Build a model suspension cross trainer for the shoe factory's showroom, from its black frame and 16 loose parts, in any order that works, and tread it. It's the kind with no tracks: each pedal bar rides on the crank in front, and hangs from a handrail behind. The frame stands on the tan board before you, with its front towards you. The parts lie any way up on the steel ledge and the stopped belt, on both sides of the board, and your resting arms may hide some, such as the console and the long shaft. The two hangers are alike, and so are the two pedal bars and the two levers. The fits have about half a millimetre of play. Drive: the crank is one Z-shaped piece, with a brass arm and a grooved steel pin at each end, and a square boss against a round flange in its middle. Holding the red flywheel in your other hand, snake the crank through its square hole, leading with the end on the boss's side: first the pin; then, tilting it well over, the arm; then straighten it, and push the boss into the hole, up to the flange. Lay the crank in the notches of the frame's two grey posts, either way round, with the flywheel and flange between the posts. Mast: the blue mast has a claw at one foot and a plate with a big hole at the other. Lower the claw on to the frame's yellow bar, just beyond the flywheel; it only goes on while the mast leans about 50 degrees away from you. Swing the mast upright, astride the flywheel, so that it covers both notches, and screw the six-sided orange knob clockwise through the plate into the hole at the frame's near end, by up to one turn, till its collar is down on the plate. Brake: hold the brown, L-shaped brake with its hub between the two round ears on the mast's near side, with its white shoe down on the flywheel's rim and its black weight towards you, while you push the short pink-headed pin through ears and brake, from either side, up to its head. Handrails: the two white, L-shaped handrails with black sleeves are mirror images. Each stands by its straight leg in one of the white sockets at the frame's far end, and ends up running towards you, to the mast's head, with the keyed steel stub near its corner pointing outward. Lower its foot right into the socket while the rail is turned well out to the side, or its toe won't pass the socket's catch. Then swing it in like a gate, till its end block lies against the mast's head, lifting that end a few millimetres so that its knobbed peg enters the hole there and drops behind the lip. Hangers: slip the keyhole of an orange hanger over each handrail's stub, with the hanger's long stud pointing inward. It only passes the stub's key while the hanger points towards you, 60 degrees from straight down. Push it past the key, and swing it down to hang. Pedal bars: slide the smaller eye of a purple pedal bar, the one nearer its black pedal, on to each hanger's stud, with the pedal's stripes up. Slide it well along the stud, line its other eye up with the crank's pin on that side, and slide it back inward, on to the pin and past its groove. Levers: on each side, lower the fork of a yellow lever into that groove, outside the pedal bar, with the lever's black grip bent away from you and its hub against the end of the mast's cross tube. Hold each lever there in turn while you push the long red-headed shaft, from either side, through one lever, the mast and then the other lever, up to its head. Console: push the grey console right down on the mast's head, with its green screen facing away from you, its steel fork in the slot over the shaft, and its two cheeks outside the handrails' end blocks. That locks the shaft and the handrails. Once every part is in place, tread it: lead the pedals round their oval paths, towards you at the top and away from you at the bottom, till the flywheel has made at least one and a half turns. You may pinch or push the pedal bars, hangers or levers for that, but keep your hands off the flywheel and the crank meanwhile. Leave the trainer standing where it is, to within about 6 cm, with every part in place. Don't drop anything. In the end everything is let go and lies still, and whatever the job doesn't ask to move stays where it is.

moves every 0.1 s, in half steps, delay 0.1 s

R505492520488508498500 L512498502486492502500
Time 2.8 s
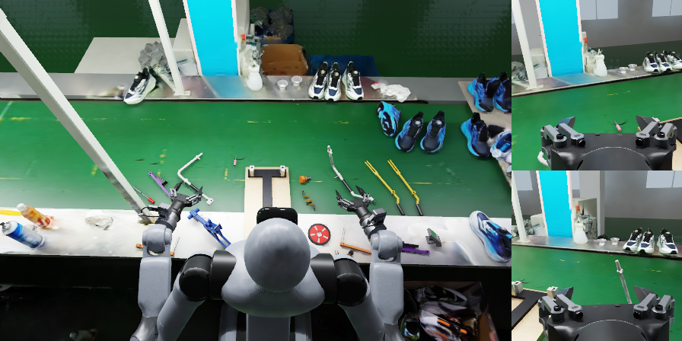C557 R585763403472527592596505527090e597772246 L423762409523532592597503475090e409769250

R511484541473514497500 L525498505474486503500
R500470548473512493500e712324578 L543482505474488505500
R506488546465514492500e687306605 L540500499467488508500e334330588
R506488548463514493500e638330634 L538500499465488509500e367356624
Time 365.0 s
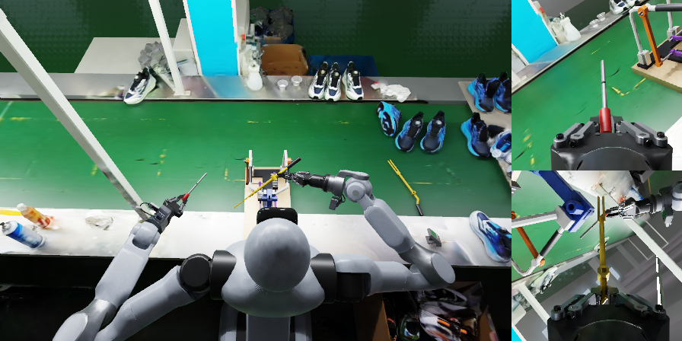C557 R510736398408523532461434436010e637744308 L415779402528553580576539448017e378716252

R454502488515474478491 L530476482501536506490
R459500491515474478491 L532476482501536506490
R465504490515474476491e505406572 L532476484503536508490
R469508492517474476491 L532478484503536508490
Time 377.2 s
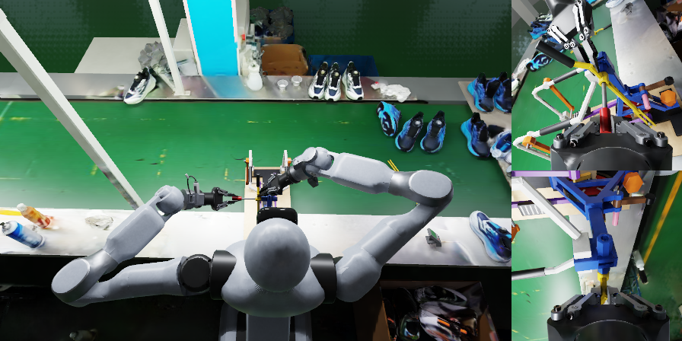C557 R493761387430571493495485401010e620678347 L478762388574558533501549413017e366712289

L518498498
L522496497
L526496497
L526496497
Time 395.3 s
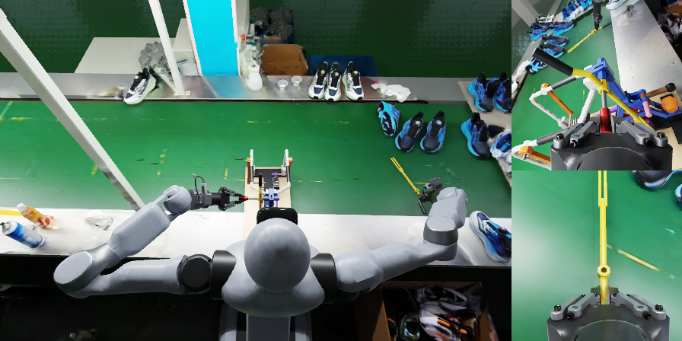C557 R698827425507585552592474530010e639720325 L485762388575558533501549413016e365711294

R495460505
R497486504e504502487
R496500502e501508494
R498498502
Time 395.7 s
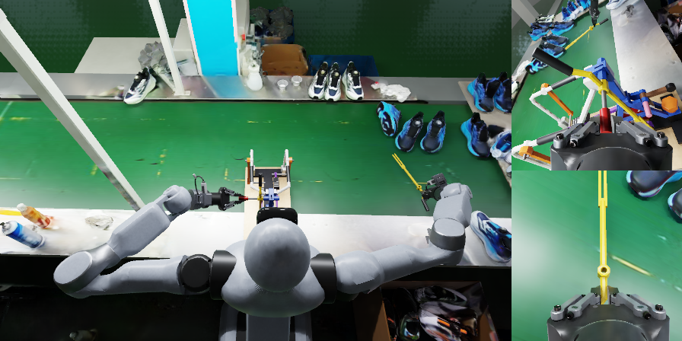C557 R698819425507585552592474531010e640716321 L485762388575558533501549413016e365711294

hold
hold
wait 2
R490490481503492496491
R478478467505486493491
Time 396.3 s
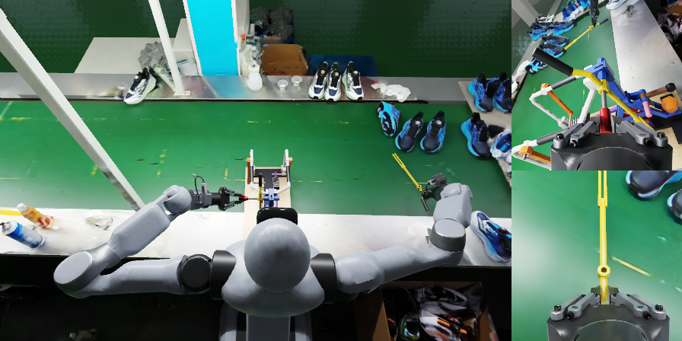C557 R697818425506585553591473531010e641716319 L485762388575558533501549413016e365711294

R471472459507486493491
R464472468509484493491
R448456458511476489491
R441438445514470484491
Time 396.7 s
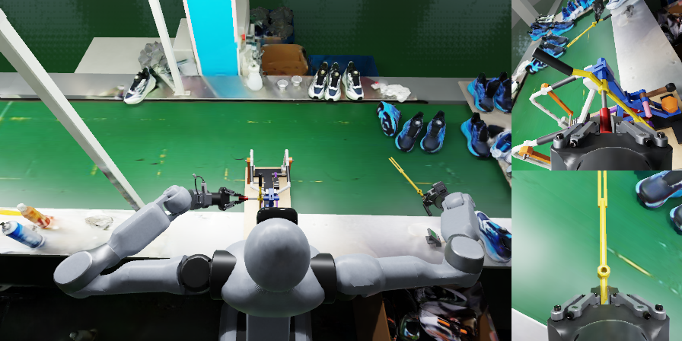C557 R694814417506582557586467538010e644712305 L485762388575558533501549413016e365711294

R432422458518470484491
R429416477518472482491
R424408489518472480491
R426408489518472480491
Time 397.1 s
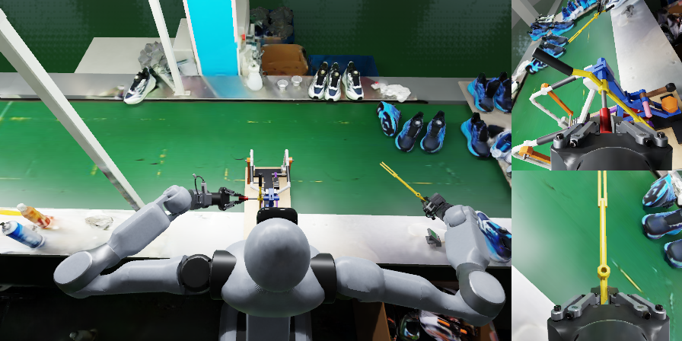C557 R682799405505575566569449551010e642709277 L485762388575558533501549413016e365711294

R424410491517472478491e477474426
R422412492517474478491e476468435
R416418490515472476491
R414420491515474476491
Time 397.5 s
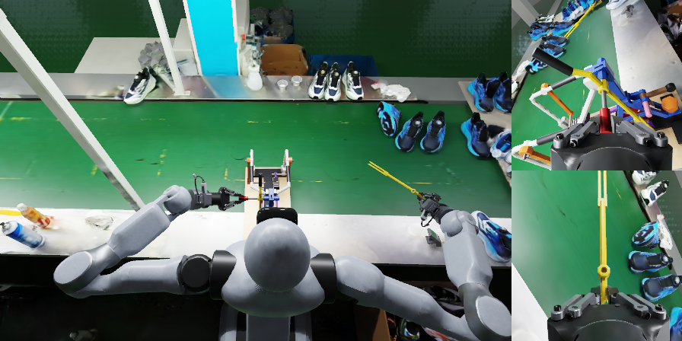C557 R670783402504567574551435556010e638706263 L485762388575558533501549413016e365711294

R410422493513474476491
R406424494513472476491
R402428494515472476491
R400434491513472476491e471470459
